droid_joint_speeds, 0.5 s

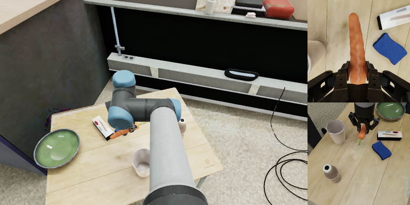R joints -182 -71 95 -114 -90 -115, 599 117 160, 0 0 -100, 92 40 0, 28. Camera 163 40 825, 66 -4 -75, -3 -100 3

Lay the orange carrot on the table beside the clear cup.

[0.00, 0.00, 0.00, 0.00, 0.00, 0.00, 1.00]
